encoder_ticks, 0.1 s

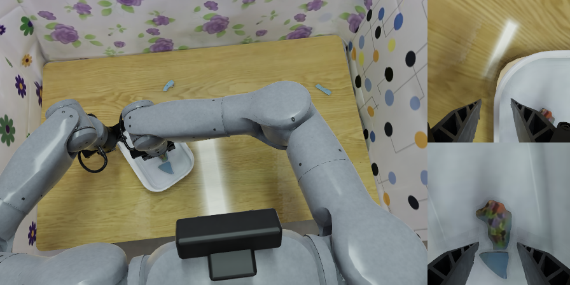R joints -19 -96 -16 -72 158 22 -70, 310 147 41, -1 0 -100, 28 -96 0, 41. L joints 66 -24 -43 -106 -146 28 68, 340 263 58, 7 -12 -99, 47 -87 14, 32. Camera 70 16 960, 27 -3 -96, -12 -99 0
1827,953,1864,1228,3845,2298,1250,41,2798,1773,1557,845,386,2362,2823,32

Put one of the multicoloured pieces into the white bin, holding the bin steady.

1874,973,1902,1170,3889,2286,1200,42,2787,1807,1538,808,340,2361,2848,32
